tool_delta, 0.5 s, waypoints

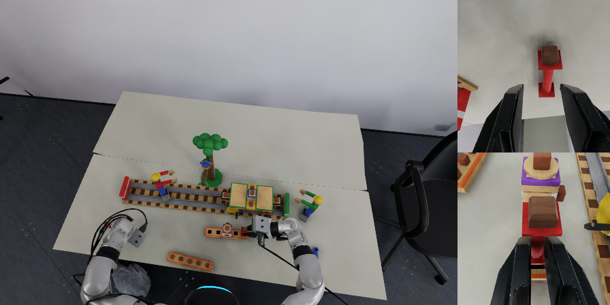R 72 1014 251, -86 50 4, 5 0 100, 9. L -381 1030 268, -41 88 24, -49 0 -87, 30. Camera 1073, 1 87 49, 100 -1 0

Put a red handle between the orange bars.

R501502499499501500491 L495505501498498498499
